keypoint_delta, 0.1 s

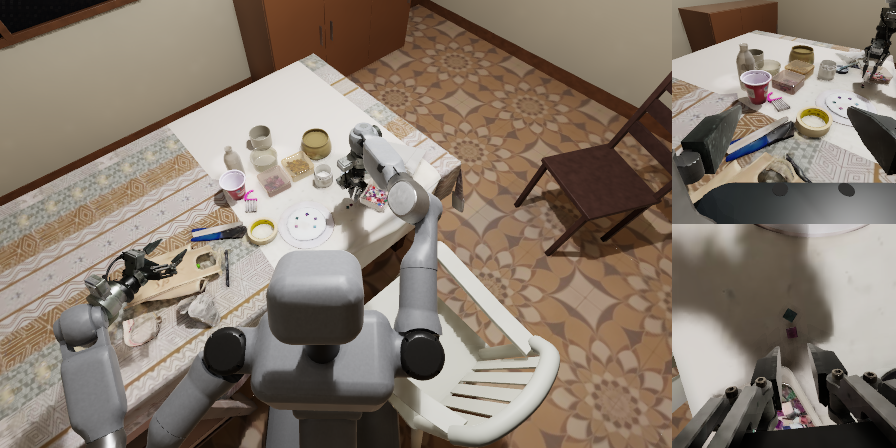R 53 1129 829, -8 99 -6, -63 0 78, 26. L -483 902 500, 40 27 88, 91 -4 -40, 88. Camera 1168, -1 85 53, 100 1 0

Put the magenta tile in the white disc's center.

R500503502509500498500501502
